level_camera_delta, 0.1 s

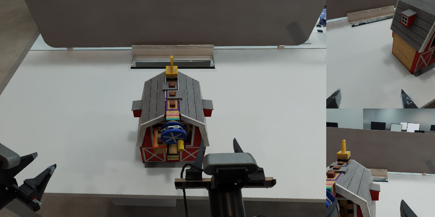R 95 411 249, 2 -12 99, 100 -5 -2, 59. L -292 484 252, 47 30 83, 87 0 -49, 59. Camera 701, -3 77 64, 100 3 0

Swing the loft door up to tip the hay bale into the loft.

R530496501501496491501 L500500500500500500501
